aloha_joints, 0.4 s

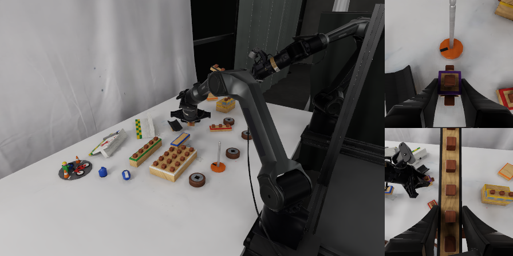R joints 42 70 -41 -55 32 75, 303 -161 217, 79 9 -60, 10 -99 -2, 31. L joints -27 136 -97 -58 26 77, 480 -48 44, 38 -60 -71, -85 -53 -1, 31. Camera -47 715 497, 50 -73 -47, -83 -56 0
[-0.466, 2.378, -1.685, -1.016, 0.454, 1.338, 0.31, 0.735, 1.220, -0.708, -0.961, 0.566, 1.311, 0.31]

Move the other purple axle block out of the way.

[-0.378, 2.195, -1.507, -1.029, 0.373, 1.230, 0.00, 0.735, 1.220, -0.708, -0.961, 0.566, 1.311, 0.00]
